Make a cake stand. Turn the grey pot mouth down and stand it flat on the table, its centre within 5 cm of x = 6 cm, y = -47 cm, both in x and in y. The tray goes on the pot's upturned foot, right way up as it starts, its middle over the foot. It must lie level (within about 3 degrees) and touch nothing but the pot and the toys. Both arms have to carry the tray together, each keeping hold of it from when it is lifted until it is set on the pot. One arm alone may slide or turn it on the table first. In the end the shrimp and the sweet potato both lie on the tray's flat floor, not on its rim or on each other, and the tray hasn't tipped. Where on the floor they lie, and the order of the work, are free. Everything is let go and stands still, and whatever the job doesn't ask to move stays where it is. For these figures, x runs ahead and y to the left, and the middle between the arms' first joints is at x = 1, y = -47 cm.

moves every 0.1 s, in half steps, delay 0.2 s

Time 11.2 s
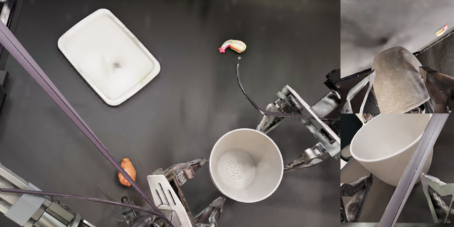C573 R544654277433550445455532584072 L519650268561550561543543421072

R484474516502508514500 L514466518507504491500
R484478516501508510500 L514472514503502494500
R486480516501506508500 L514472514501502494500
R486480514499506508500 L514472514
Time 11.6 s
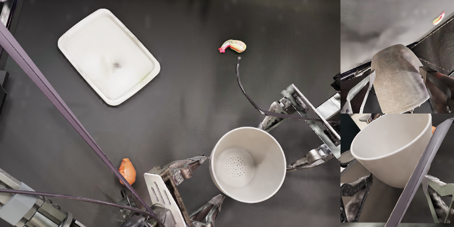C573 R543652277428546447455527585072 L518647268566543562541548422072

R486482514501506508500 L516474514501500494500
R486482516501506508500 L514476514
R486484516501506506500 L514476512
R486482516501506506500 L516476514
R486482514501506508500 L516476514
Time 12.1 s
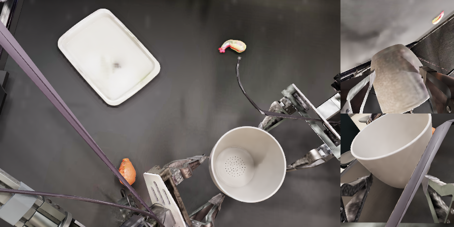C573 R543652277428545448455527585072 L518647268566543562541548423072

R488484514501506506500 L516474514499502494500
R486484516501506506500 L516476514
R486482516501506506500 L516474512
R486482516501506506500 L516476512
R486484516501506506500 L516478514
R484478518506508513500 L514470516509504493500
R482470520509510521500 L510464519517508490500
R479464525516512530500 L507458525529514490500
R475460525519512538500 L506456530537518490500
R471460530523514540500 L502458534541518491500
R472462532525514539500 L502460536543518493500
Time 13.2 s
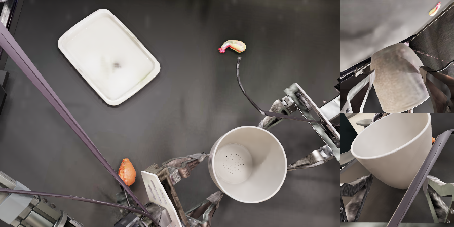C573 R542650278423541452454517587072 L518644269570534562539555426072

R470462534527512537500 L500464534544520497500
R470464534527512537500 L498470536544520501500
R468466534528510535500 L496474537545520503500
R470468536528510533500 L495478539547520504500
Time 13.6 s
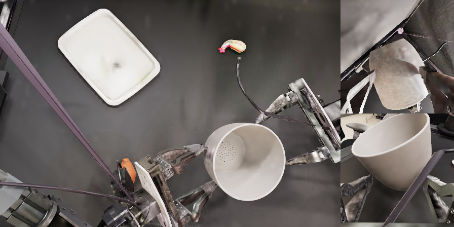C573 R539647281414533460456492589072 L516639271578517560532571438072

R470468536530508533500 L495484541547518506500
R470470536530508533500 L493486541547518506500
R470472536532508530500 L493488543547516508500
R472472534534508530500 L493488543547516508500
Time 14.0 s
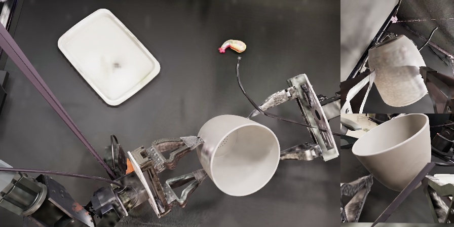C573 R536645284409526467459467585072 L513636273585505553524586454072

R472472534536506528500 L491490543547516508500
R472474532536504528500 L491490543547514508500
R470474534537504526500 L491492543547512508500
R470474532539502526500 L489492544547512508500
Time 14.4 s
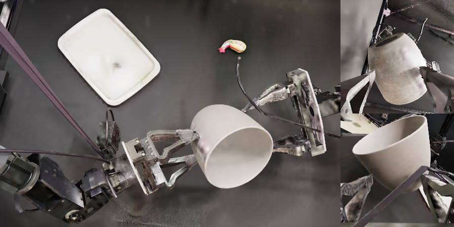C573 R533644288406521473466445576072 L511636276590497544515596476072

R470474532541502525500 L487494546548512510500
R470474532543502525500 L487490544547512508500
R470474532543502523500 L487490546547510508500
R469476530545500523500 L488492548545510509500
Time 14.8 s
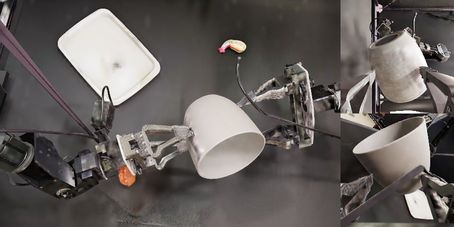C573 R530643292404517477472426561072 L508637278594492533508600502072

R469476530545500521500 L487490546545508509500
R471476530545500521500 L488490548545508507500
R471476530547500519500 L489490546547506506500
R471476526548500516500 L489488546547506506500
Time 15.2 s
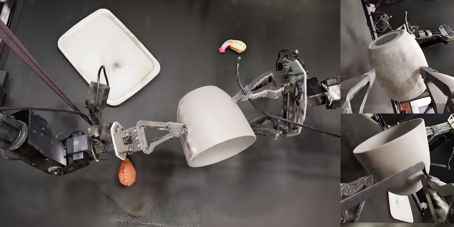C573 R527641296403515480478411540072 L505638282597491522503596528072

R469478526548500516500 L487488544547506506500
R469480524548502514500 L487490542545506505500
R469482524548500514500 L487490544547506504500
R470482520548498514500 L489490540547506504500
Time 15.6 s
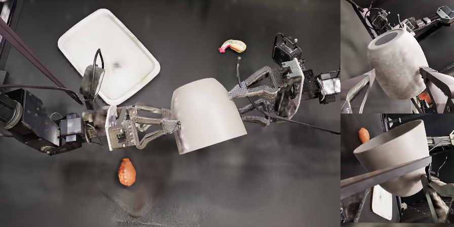C573 R525640299402514484484402515072 L502639285599492513500585553072

R468484518548498512500 L486490538545506505500
R470484520548498512500 L488486538545506503500
R470484518550498510500 L488486536545506503500
R470486518550496510500 L488488534545506505500
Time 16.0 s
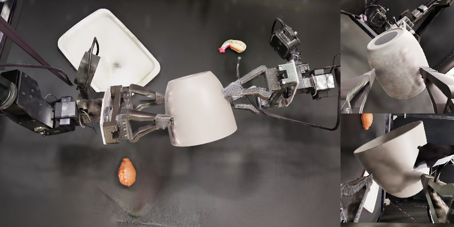C573 R522640303402514488488401488072 L499642290600495506499567574072

R472490515549496508500 L490490531545506505500
R472488515549496508500 L491490529545506503500
R474490515551498506500 L491490527544504501500
R474490515551498506500 L493490525544504501500
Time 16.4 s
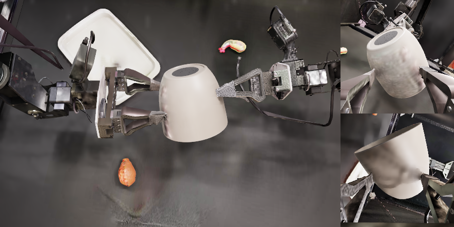C573 R519640305402514490490408462072 L496644294600500499501544590072

R475494511551496506500 L495492523544504501500
R475496509549494504500 L492494519545504503500
R475498507549494502500 L494496517545504503500
R477502507549494502500 L493498513543504503500
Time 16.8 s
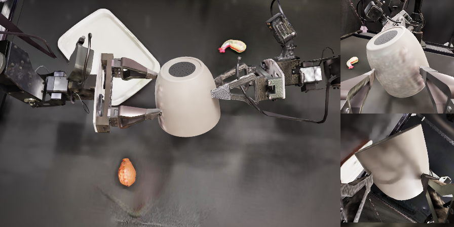C573 R518641307402516494491422438072 L494648298600505496503517598072

R476508505548494500500 L495504511543504505500
R476510505548494500500 L497508510543502505500
R481522506546494498500 L501520506541500505500
R484534504544494497500 L502534504537498506500
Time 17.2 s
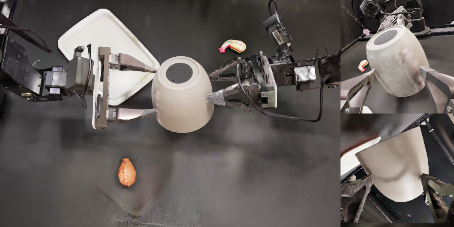C573 R516644307402520496492443418072 L492652301599513496506489599072

R484540502530494496500 L504544500525496505500
R486536500518496498500 L506540497512496503500
R488526503512496501500 L506534501506496499500
R488506503508498503500 L506516503
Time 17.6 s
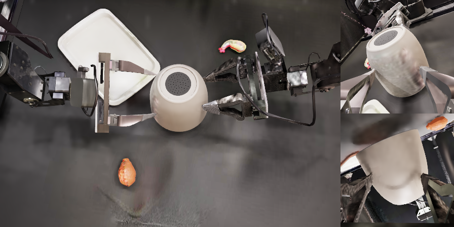C573 R515653306404526497492461408072 L491660303598520499507469595072

R488500503507498505500 L506512501
R489500505505498505500 L506512501
R489504505505498505500 L506516503498498498500
R489506507504498503500 L506520503
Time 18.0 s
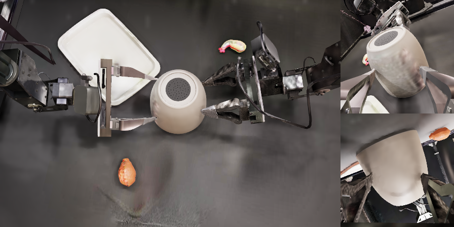C573 R515658306404528496493463407072 L491664302598520500507467594072

R487506506506498503500 L504524503
R487510506508498501500 L504528503
R487516506508500499500 L505532505
R487516506506500499500 L504534503499498506500
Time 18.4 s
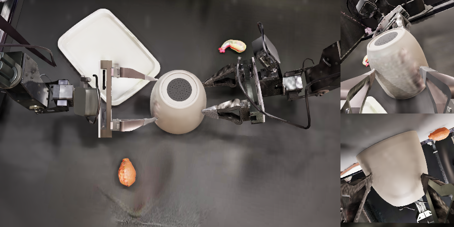C573 R515658306403525496494462408072 L491664302599517500506467594072

R487514506 L506532503499498508500
R485514506 L505534505499498508500
R485514506 L504534503499498508500
R487512506 L504532503499498508500
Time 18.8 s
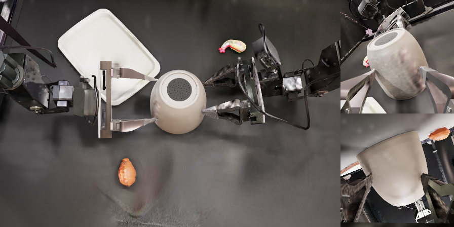C573 R515658306403524496495463407072 L491664302599515500506467594072

R487514506 L504532503497498510500
R486514504 L504532503499498508500
R485512506 L505532505499498508500
R487512506 L504532503499498510500
R486514504 L504532503499498510500
R485512506 L504532503497498510500
R487512506 L505532505497498510500
R487512506 L504532503499498510500
R485514506 L507532505499498508500
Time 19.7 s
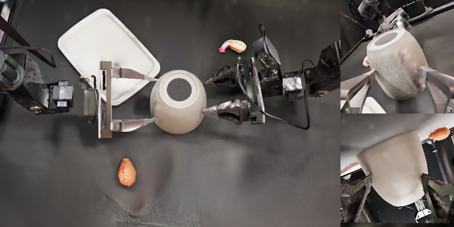C573 R515658306403524496495463407072 L491664302599515500505467594072

R487512506 L507532505499498508500
R498510504 L492530503499498508500
R511506505 L478526503499498508500
R521502506 L468520504497498510500
R531496506503500496500 L460516505495500513500
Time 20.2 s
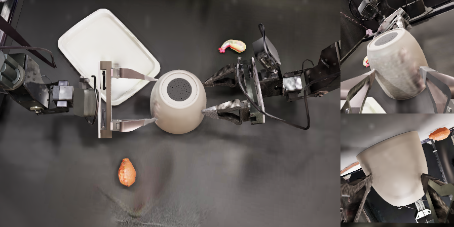C573 R515659306403524496495463407072 L491664302599515500505467594072

R534468514499502494500 L455496507492504517500
R533446520497504490500 L453478510488508520500
R537440540494506487500 L444480521491506525495
R539444558494506483500 L441490525495506529495
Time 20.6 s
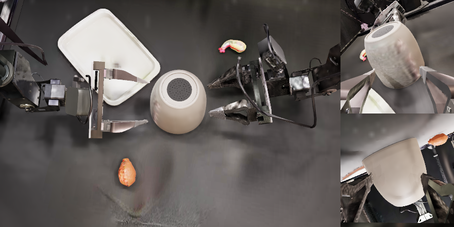C573 R520659306405530495492461408072 L486665302597523497511469595072

R538450564494506483500 L442500523497504529500
R523458578498506484493 L442504523501504528484
R510466585498506484493 L440508523506504530485
R505470590498506484500 L441512525510502529491
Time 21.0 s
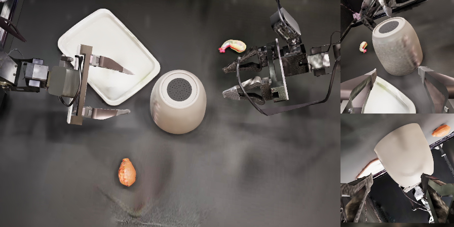C573 R526652314409541496483454413071 L477662305593537492519473594065

R491472594498506484488 L443514525512502529484
R479474593498504482489 L444520523513502529485
R471480590498504482494 L449520526515502528492
R462484585498504482487 L452520524517500528490
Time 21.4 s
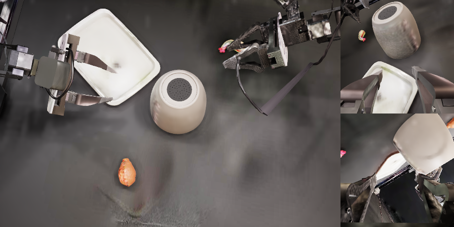C573 R526650328414551496474450417058 L467661309585552493526470592043

R454486584496504482487 L454522524517500528491
R449484579496504482492 L458522519517500526494
R438486568498502482489 L462520521519502526500
R429486561498502482490 L466520518519504526500
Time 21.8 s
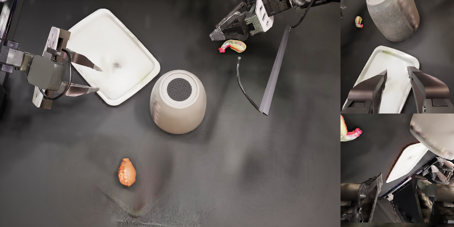C573 R519650342422562495463448423043 L459663314576565498533464587031

R432488552500500484494 L470516518519504524500
R427490543500500484494 L474516517519504524500
R422492536498502484494 L476518517519504524500
R425488529498502486500 L480516515515502522500
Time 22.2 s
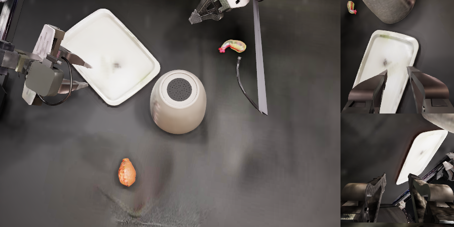C573 R508653351430571493454447429032 L452666318566575507541457581030

R424492517498500486500 L483516512515502522500
R421496512498502484500 L484518514517504524500
R420498506498502486500 L486518514519504522500
R425502499498500486500 L487520512517504522500
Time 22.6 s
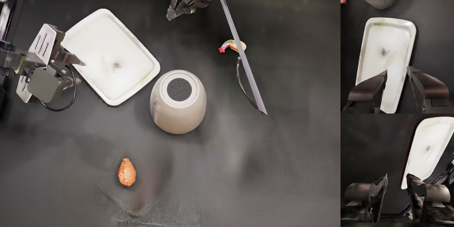C573 R496657355439578489445448435027 L448667321556582514549454574030

R435500496499500490500 L491520509515504520500
R448498500501502492500 L495518507512502517500
R456490503503500496500 L495518507510502515500
R466482506504500500500 L498514504507500511500
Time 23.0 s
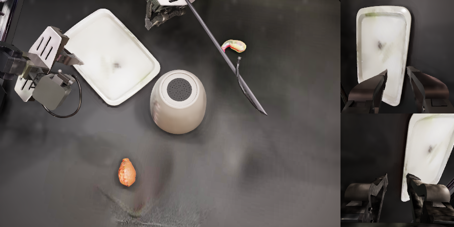C573 R485664353448584485437451440027 L445669324547586521557452567030

R471478508504500502500 L500512504505500509500
R475478511504500502500 L500512502505500509500
R477476509504500502500 L500512502503500508500
R477474509504500503500 L500512500503500508500
